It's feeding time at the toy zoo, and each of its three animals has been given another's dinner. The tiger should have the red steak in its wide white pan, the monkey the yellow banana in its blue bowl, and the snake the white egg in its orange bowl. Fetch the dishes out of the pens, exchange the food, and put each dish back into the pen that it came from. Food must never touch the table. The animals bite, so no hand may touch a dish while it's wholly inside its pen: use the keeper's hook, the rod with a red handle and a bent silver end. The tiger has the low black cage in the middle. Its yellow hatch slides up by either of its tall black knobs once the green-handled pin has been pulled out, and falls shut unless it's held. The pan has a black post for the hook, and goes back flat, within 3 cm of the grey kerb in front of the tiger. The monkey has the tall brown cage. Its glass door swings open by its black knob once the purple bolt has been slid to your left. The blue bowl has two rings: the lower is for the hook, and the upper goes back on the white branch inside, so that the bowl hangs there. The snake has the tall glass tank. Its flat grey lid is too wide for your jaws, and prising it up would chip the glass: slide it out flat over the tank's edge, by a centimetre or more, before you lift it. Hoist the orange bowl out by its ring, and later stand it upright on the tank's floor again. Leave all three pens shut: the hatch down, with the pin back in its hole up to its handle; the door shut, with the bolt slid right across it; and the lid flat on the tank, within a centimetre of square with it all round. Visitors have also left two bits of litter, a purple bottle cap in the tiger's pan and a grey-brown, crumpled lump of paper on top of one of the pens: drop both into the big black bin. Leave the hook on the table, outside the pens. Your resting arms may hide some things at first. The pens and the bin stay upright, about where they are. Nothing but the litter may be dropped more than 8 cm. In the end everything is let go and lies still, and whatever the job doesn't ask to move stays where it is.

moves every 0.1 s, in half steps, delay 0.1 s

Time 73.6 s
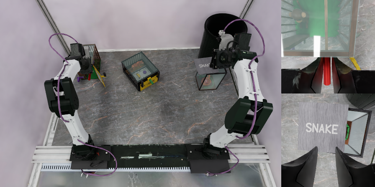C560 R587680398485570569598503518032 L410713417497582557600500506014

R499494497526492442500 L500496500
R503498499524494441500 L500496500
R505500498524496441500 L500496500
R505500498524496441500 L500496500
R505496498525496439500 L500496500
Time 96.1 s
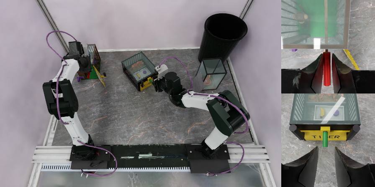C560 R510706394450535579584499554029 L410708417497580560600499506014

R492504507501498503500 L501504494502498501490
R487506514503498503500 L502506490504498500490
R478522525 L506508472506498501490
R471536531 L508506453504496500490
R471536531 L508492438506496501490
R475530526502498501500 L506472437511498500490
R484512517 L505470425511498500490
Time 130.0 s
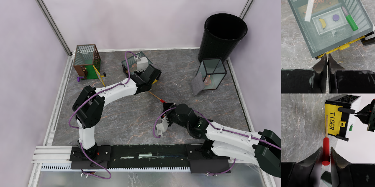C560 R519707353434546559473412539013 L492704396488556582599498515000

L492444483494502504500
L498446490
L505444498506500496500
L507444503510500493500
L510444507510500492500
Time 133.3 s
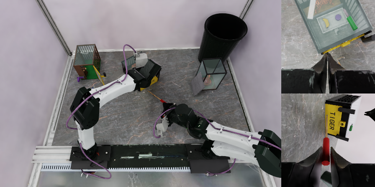C560 R519707353434546559473412539013 L491697395488558581599500515002

L501540492499502502529
L507540490
L513532495
L517528497
L515520500
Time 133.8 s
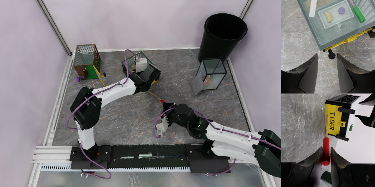C560 R519707353434546559473412539013 L490704393487559580599502514033

L512522503
L511522505
L508526506
L508528506
L507524508
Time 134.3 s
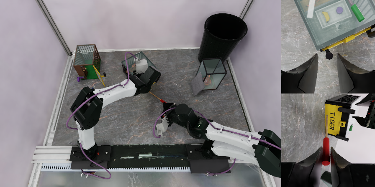C560 R519707353434546559473412539013 L491706393489558581599500514033

L507520510
L502516510
L500514509
L501512507
L502514505
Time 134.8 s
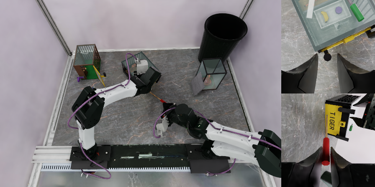C560 R519707353434546559473412539013 L492707394489557581599499514033

L500514504
L500514504
L501514503
L499514502
L499510502
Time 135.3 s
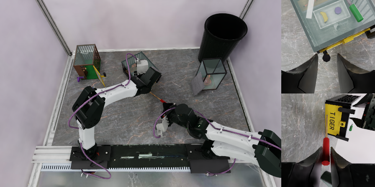C560 R519707353434546559473412539013 L492708394489557581599499514033

L499504502
hold
hold
hold
L499498502501500498466
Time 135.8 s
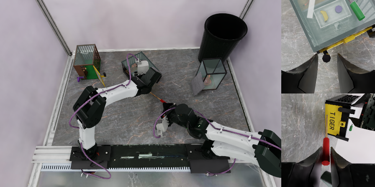C560 R519707353434546559473412539013 L492709394489558581599501513033

L499500502501500498466
L499500502501500498478
L500500500501500498486
L500500500501500498486
L500500500501500498486
L499480502
L499462502500500500490
L498444499
L496426498
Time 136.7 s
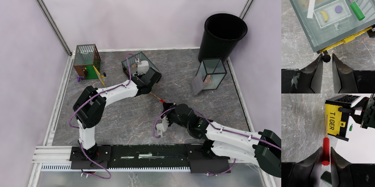C560 R519707353434546559473412539013 L492709394489558581599501514015

L496422498
L496422500
L497432501
L499438502
L499444502
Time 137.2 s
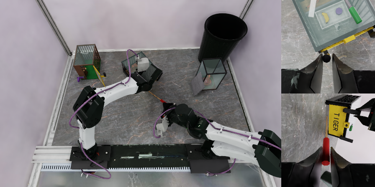C560 R519707353434546559473412539013 L492704394487559580599502515015

L499446502
L499448502503502497490
L499448502504502495490
L499454502503502497490
L499464502505502498490
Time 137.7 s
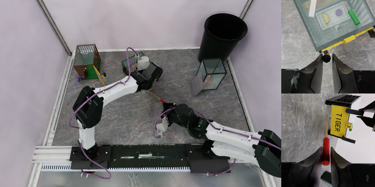C560 R519707353434546559473412539013 L492700394488559580599502514015

L499478502
L499490502
hold
hold
hold
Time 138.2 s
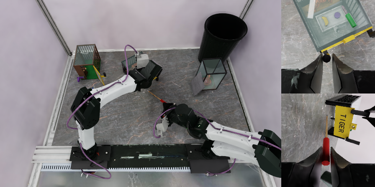C560 R519707353434546559473412539013 L492697394489558580599501513015

R489494515505498504490
R480488526511496509490
R468492547516498514490
R462496564519498515490
R463502569523500517490
R463498567527500519490
R463482562530500522490
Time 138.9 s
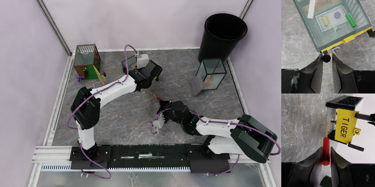C560 R514715362433544560474411536013 L492697394489558580599501513015

R463474562531502523490
R463462562531502523490
R461454563529504524490
R466454557525504522490
R472462549522504519490
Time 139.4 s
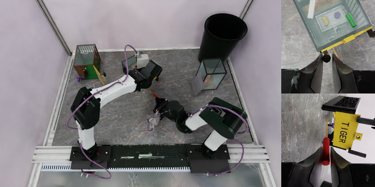C560 R509718369431535564479407529013 L492697394489558580599501513015

R482476536518502514490
R489486526513502510490
R492486523511502509490
R493484521509502509490
R491484520509502509490
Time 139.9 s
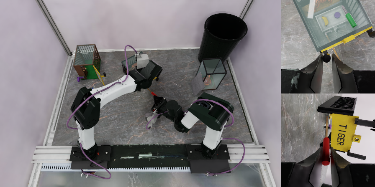C560 R507720372431530565482405525013 L492698394489558580599501513015

R494488519506502505490
R494492517506502505490
R494490517505502504490
R494488517506502505490
R494484517506502505490
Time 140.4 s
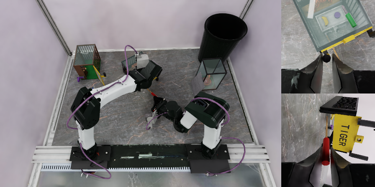C560 R507722372431530565482405525013 L492698394489558580599501513015

R494484517506502505490
R494482517506502505490
R494482517506502505490
R496484514505502504490
R497490507
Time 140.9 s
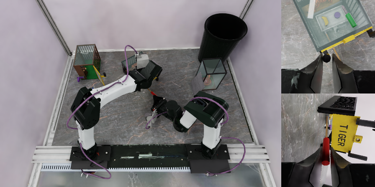C560 R507721374431528566484404524013 L492698394489558581599501513015

R498494504
R497494503
R497494501
R497494501
R497494501
R497494501
R497494501
R497496501
R497496501
R497496501
R497494501
R497494501
R497496501
R497492501
R497490503504500502490
R497490503
R497490503
R500490504
R503490508503502503490
R508490512503504503490
R515490515503506503490
R516490518504506502490
R520490520504508502490
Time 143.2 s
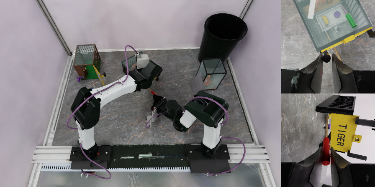C560 R507721374430528566484404524013 L492697394488558581599501514015

R523490521504510502490
R524490524504512502490
R526490525504512502490
R526490525504514502490
R525490522504514500490
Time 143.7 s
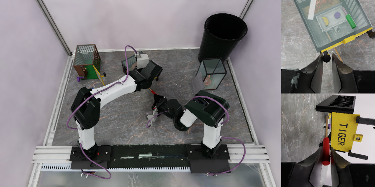C560 R508721375430528566485404525013 L492697394488557581599501514015

R523490521504514500490 L501504498
R521490521504512500490 L501504498
R521490521504512500490 L501504498
R521490521504512500490 L501504498
R520490518504512500490 L501504498
R517490516504512500490 L501504498
R515490515504510500490 L501504498
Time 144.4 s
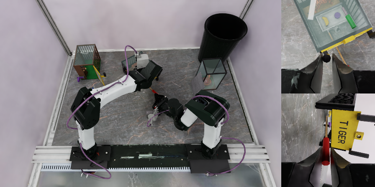C560 R509721376431528567485404525013 L492697394488557581599501514015

R516490514504510500490 L501504498
R514490513504508502490
R510490511504508502490
R504492506
R501492503
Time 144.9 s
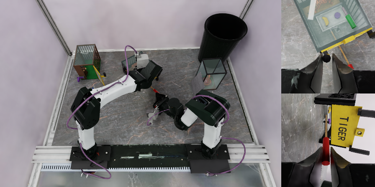C560 R511720377434528569486404525013 L492697394488557581599500514015

R499492502 L501504498
R497492501
R495492498
R495494498
R495494498
R495494498
R495494498
R495494498
R495494498
R495494498
R501502492500494500490
R507510484501490498490
R517518481499488497490
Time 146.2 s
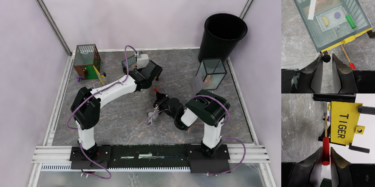C560 R511720378435528571486404524013 L492697394488557581599500514015

R528526477500484496490
R532540477494486493490
R532556473490486489490
R526582457477488483490
R525608443465488476490
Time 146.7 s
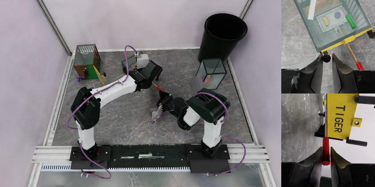C560 R516719380434523572487403520013 L492697394488557581599500514015

R526606426453492468490
R529604412444496464490
R530590399438496461490
R529578392438496463490
R533578392439496464490
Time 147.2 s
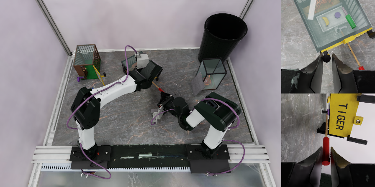C560 R518716376437530571482405525013 L492697394488557581599500514015

R539584393442494463490
R544586397444494464490
R549586399446494465490
R553588401445494467490
R554584404447492467490
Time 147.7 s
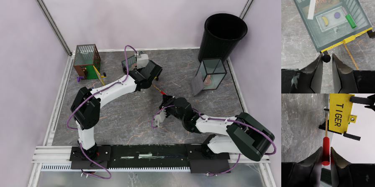C560 R520710367439540568477409534013 L492697394488557581599500514015

R556584405450494469490
R557582407452494470490
R555582406455494473490
R552582407457494474490
R542574411461492478490
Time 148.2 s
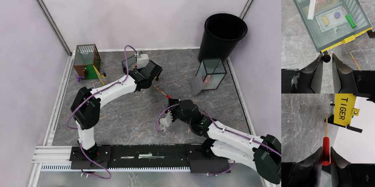C560 R528705357441546566474412539013 L492697394488557581599500514015

R532570414465488480490
R522558431470488484490
R512544448476490489490
R509552460475492487490
R505564465472492483490
